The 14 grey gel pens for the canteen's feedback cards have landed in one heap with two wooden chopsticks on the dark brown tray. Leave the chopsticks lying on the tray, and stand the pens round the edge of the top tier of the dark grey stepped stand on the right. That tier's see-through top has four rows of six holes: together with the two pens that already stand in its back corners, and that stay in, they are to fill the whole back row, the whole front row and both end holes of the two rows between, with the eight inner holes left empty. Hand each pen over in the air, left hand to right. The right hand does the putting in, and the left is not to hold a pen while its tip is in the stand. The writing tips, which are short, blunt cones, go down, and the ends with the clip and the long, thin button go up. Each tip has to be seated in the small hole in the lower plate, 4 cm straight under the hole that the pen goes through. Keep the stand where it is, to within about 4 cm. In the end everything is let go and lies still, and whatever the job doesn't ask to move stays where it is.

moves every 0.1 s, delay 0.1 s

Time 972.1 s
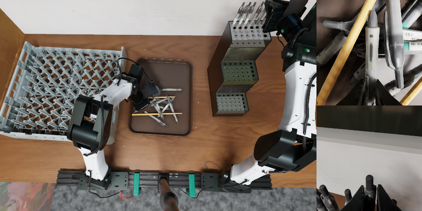C570 R580620382476519595597501524012 L477721331529596499546486412010

R500506501 L510444511513500496491
R500510500 L517431507510497499491
R500513500 L525423503506494502491
R500515500 L529417500505490506491
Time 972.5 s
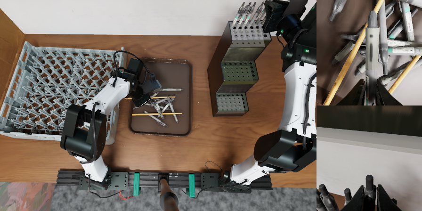C570 R580621382476519595597501524012 L480706332530595505547490412010

R500515500 L527415500505486508491
R500515500 L523416499505483509491
R500514500 L521418500505482510491
R500511500 L513449504505486507491
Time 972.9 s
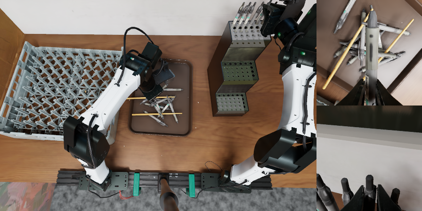C570 R580624383476519595597501524012 L490678329521597507556494417010

R500508499 L505483508504490505491
R500505499 L496503505501493505491
R500504499 L495504503500496504491
R500504499 L497500502501498503491
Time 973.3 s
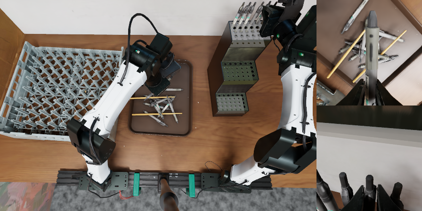C570 R580626383476519595597501524012 L493669330517598512563498423010

R500504499 L498499501
R500504500 L499499502
R500504500
R500504500
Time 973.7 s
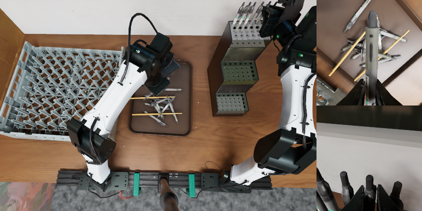C570 R580626382476518595597501524012 L493669330516598513565499424010

R500503500
R500503500
R500502500
R500502500
R500502500
R500502500
R500502500
R500502500
R500502500
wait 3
R500501500500500500514
R500502500500500500507
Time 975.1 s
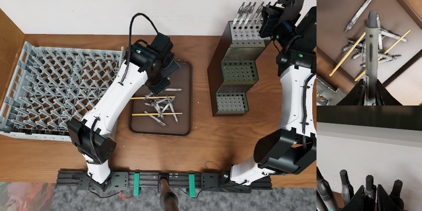C570 R580626382476519595597500524012 L493669330515598513565500424010

hold
R500497501
R500495501
R500495501
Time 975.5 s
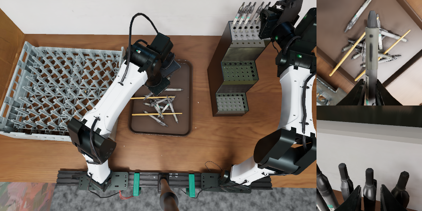C570 R580628382476520595597501524018 L493669330515598513565500424010

R500495501
R500495501
R500496501
R502494489
R504493476
R501493461
R501492451
R495496448501498499500
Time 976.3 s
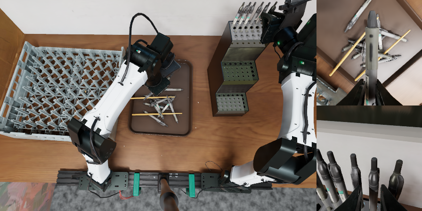C570 R580626374477519595597501523018 L493669330515598513565500424010

R489501447501498498500
R479512454502497492505
R473520461505496486505
R465528470507495480500
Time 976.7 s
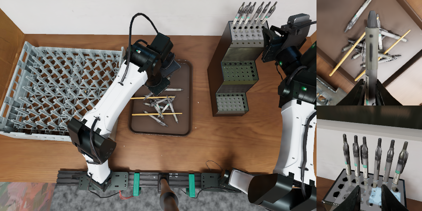C570 R576623357477516596597495524021 L493669330515598513565500424010

R459534476508495476500
R458536478509497473500
R460536479510499471500
R462535479510500471500
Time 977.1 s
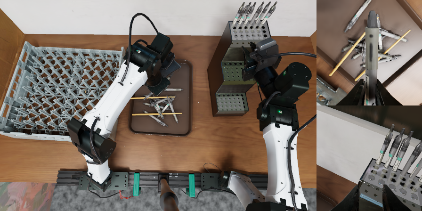C570 R560631347471510595590470530022 L493669330515598513565500424010

R464535479510501470500
R466536479510501470505
R466536479511502470505
R466537480511502469500
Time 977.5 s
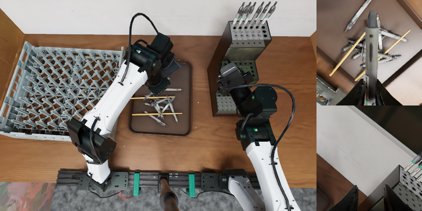C570 R543639339468505595576442529026 L493669330515598513565500424010

R466538480511502469500
R467538481511503469500
R467538480511504469500
R468538480511504468500
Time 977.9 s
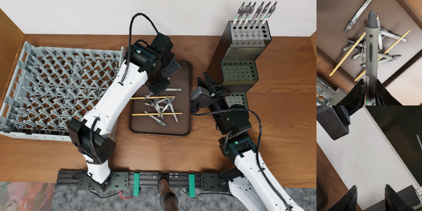C570 R527648330463500593554419521027 L493669330515598513565500424010

R469539481510505468500
R468542482510505467505
R467543481510504466505
R468544481510504466500
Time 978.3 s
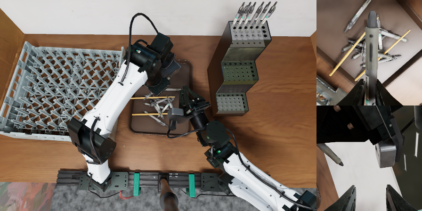C570 R512655322459495591529405508030 L493669330515598513565500424010

R467544480511504465500
R469542485510504467500
R470540490509504468500
R477530510506505476500
